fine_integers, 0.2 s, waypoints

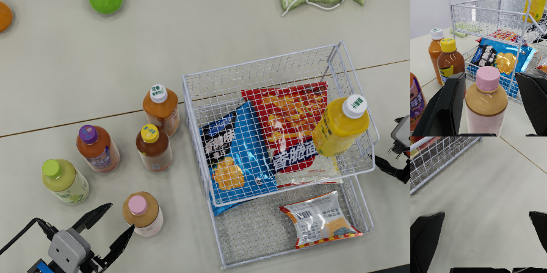R 316 -343 62, 66 34 -67, 60 -77 21, 82. L 252 160 186, 58 -80 -13, -81 -59 0, 46. Camera 90 60 942, 33 -7 -94, -22 -98 0
31588,-34300,6191,-26064,-10239,-12441,8180,25200,15986,18640,17748,-9077,15600,4631

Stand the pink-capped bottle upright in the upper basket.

31593,-34295,6197,-26061,-10240,-12445,8180,24907,16083,18454,17814,-9026,15467,4706
